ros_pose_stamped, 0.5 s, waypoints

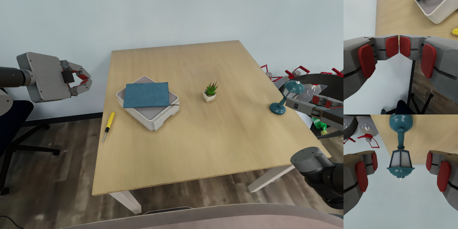R 498 -629 147, 88 3 -48, -2 100 2, 106. L 687 295 195, 72 -24 -65, -68 -11 -72, 6. Base. Head -7 52. Camera 77 -9 672, 61 -7 -79, -12 -99 0
right_pose: {position: {x: 0.4977, y: -0.6292, z: 0.1465}, orientation: {x: -0.005, y: 0.861, z: 0.012, w: 0.508}}
right_gripper: {position: 0.1060}
left_pose: {position: {x: 0.6872, y: 0.2953, z: 0.1946}, orientation: {x: -0.642, y: 0.641, z: -0.377, w: 0.187}}
left_gripper: {position: 0.0064}
base: {forward: 0.0000, left: 0.0000, turn_left: 0.000}
head: {pan: -0.121, tilt: 0.899}

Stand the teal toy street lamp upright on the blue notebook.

right_pose: {position: {x: 0.5530, y: -0.6320, z: 0.1283}, orientation: {x: -0.005, y: 0.860, z: 0.007, w: 0.510}}
right_gripper: {position: 0.1056}
left_gripper: {position: 0.0061}
head: {pan: -0.120, tilt: 0.898}
